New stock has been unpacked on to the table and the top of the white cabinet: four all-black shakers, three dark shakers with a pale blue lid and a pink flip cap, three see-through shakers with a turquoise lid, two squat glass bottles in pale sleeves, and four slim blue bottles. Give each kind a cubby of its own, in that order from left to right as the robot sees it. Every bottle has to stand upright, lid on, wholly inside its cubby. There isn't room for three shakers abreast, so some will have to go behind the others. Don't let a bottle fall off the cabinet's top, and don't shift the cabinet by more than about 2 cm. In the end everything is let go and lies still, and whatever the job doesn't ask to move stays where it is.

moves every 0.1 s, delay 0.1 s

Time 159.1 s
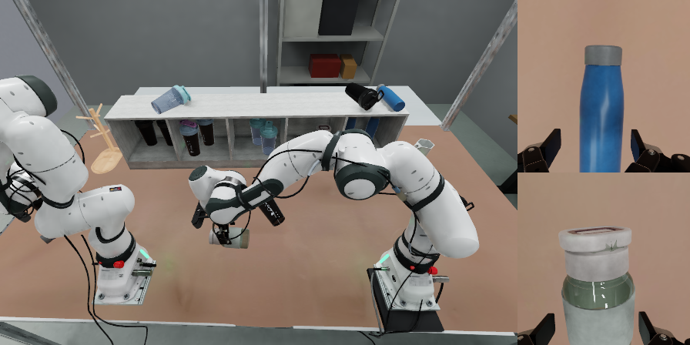C545 R474728381523597498508501600089e567612366 L286731399502600501414501551078e352574372

R499518502 L493518498500503502500
R499518502 L493517497500503502500
R499517502 L492517495499502502500
R499517502 L492516494499502502500
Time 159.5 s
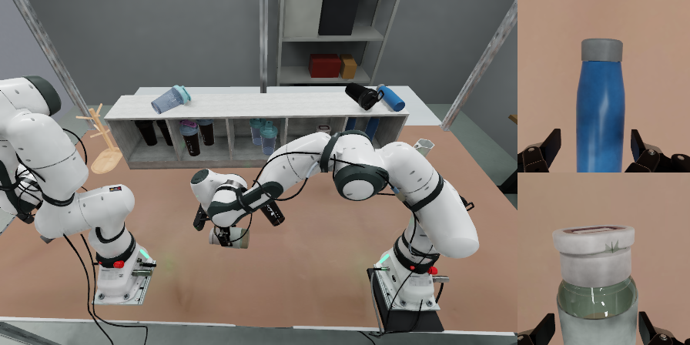C545 R475732381523597498508501600089e567613367 L286735400502600501414501552078e351576377

R499516502 L492515494499502503500
R499516502 L493515494499502503500
R498514502 L493513494499502502500
R498511502 L493510493500503502500
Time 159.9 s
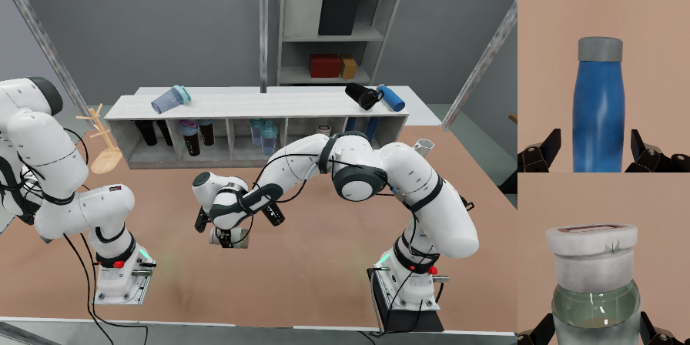C545 R475735381523597498508501600089e566614367 L286738400502600501414501551078e349578380

R497508502 L493508493500503502500
R497507502 L493506493500502502500
R497506502 L494506494
R497506502 L494506495500502502500
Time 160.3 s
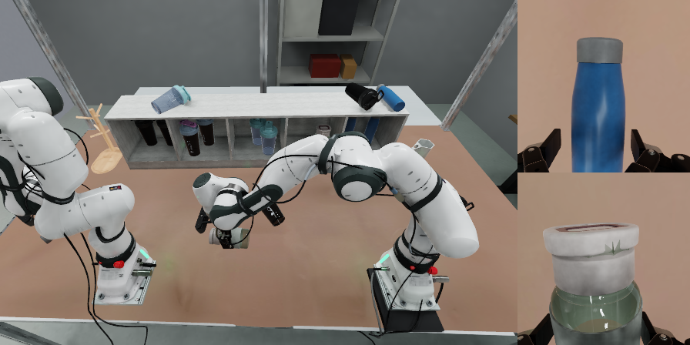C545 R476736381522597498508501600089e566614367 L286739400502600501414501552078e348578381

R498506502 L495505495
R499504502 L497504496
R499502501 L498502498
hold
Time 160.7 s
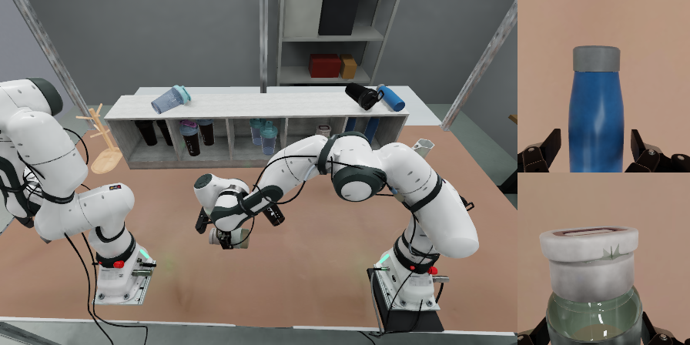C545 R475737381521598498508500600089e566614367 L285740399500600501415500553078e347579382

hold
hold
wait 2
R500499501501500500460 L501499500500500500460
R500499501501500500460 L501499500500500500460
